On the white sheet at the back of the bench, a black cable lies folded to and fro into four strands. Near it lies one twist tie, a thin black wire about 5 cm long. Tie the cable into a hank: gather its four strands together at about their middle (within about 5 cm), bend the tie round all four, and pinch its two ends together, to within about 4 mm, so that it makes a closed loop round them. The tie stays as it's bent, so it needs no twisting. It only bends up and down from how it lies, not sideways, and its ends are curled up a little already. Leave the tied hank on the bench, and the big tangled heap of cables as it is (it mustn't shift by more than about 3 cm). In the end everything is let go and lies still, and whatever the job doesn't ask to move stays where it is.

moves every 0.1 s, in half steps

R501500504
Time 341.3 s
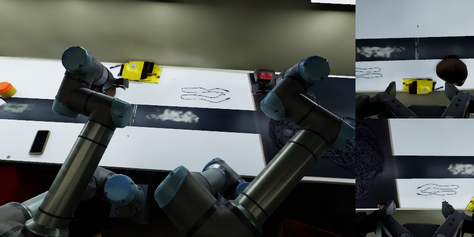C557 R599663393501588548400498506088 L440663400503587548400500507088

R505500518497500501500
R510502539494498504500
R513506563489498507500
R512514586487498508500
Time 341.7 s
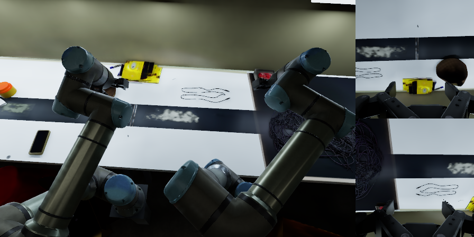C557 R601664400498590544400495505088 L440663400503587548400500507088

R509526610483498507500
R502540631481498506500
R487558649479496506500
R470578665478496503500
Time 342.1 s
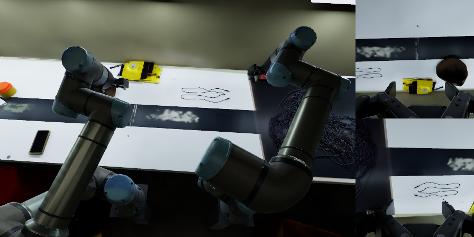C557 R601672424493594532400492504088 L440663400503587548400500507088

R448600673479496501500
R429620675477498499500
R408636668480498498500
R393648657481496494500
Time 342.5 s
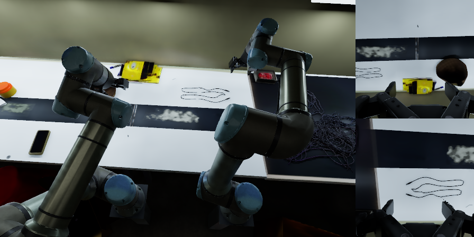C557 R587694455494598519400493503088 L440663400503587548400500507088

R380654638483496493500
R376652616483496493500
R382642592485498493500
R398622570490498493500
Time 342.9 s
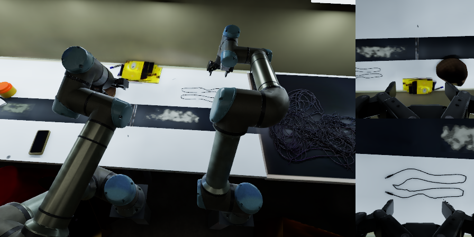C557 R566721475498600509400498502088 L440663400503587548400500507088

R419594548494498494500
R447560527
R475526513
R492506504
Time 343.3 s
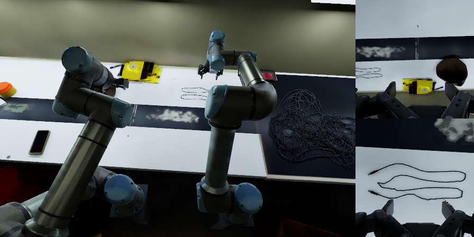C557 R557731480500600507400500501088 L440663400503587548400500507088

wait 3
R499500502500498500500
R499504502500492500500
R497510501501482498500
R496518499501472498500
